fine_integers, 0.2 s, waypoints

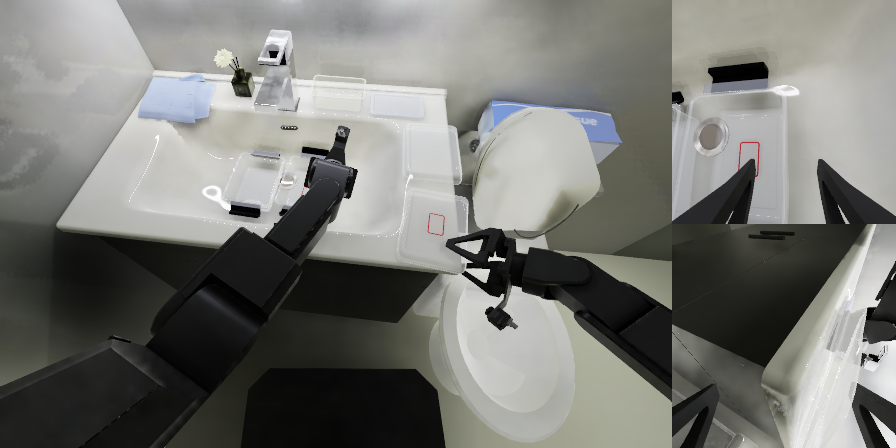R 450 -207 -8, 43 77 -46, 10 47 88, 99. L 671 37 -50, 63 1 -78, -19 -97 -17, 48. Base. Camera 220 25 510, 50 0 -86, 0 -100 0
44993,-20650,-808,4418,23940,13964,9936,67134,3716,-4959,-28497,3688,-10034,4844,0,0,0

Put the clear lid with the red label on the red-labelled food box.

45224,-20486,-1460,4345,23725,14137,9936,67135,3716,-4959,-28513,3690,-10012,4857,0,0,1
